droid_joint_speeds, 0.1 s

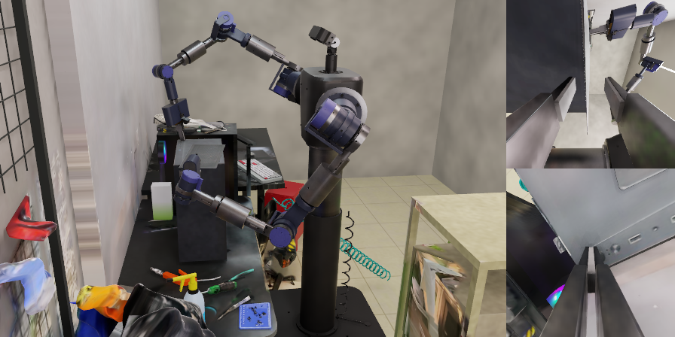R joints 31 65 -59 -68 144 74 -120, 531 -358 472, -17 0 -98, 49 87 -8, 0. L joints 56 92 -85 -78 -89 78 -21, 459 13 462, -17 -99 0, 0 0 100, 37. Camera 431 1775 1091, -10 -93 -34, -99 11 0

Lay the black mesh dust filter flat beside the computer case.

[0.00, 0.00, 0.00, 0.00, 0.00, 0.00, 0.00, 1.00, 0.02, 0.02, -0.03, 0.02, -0.03, 0.00, 0.06, 1.00]
